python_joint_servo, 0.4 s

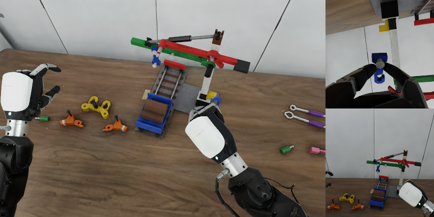R joints -30 -42 55 -17 -116 14 15, 498 -136 156, 92 -28 -26, 32 94 11, 10, tips -7 140 175, -4 171 170, -12 129 110, -34 125 105, -51 127 109. L joints -12 27 2 -6 53 4 2, 531 296 174, 68 -45 -58, 61 -9 78, 39, tips 55 126 171, 50 186 164, 41 132 105, 62 128 97, 78 128 96. Camera 170 -50 759, 46 6 -88, 12 -99 -1
right.servo_j([-0.519, -0.740, 0.958, -0.302, -2.028, 0.236, 0.256])
right.gripper.move(0.010)
right.move_thumb(-0.007, 0.140, 0.175)
right.move_index(-0.004, 0.171, 0.170)
right.move_middle(-0.012, 0.129, 0.110)
right.move_ring(-0.034, 0.125, 0.105)
right.move_little(-0.051, 0.127, 0.109)
left.servo_j([-0.211, 0.467, 0.031, -0.110, 0.922, 0.072, 0.042])
left.gripper.move(0.039)
left.move_thumb(0.055, 0.126, 0.171)
left.move_index(0.050, 0.186, 0.164)
left.move_middle(0.041, 0.132, 0.105)
left.move_ring(0.062, 0.128, 0.097)
left.move_little(0.078, 0.128, 0.096)

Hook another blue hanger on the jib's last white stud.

right.servo_j([-0.549, -0.586, 0.915, -0.165, -2.265, 0.195, 0.152])
right.gripper.move(0.000)
left.gripper.move(0.044)
left.move_thumb(0.055, 0.126, 0.170)
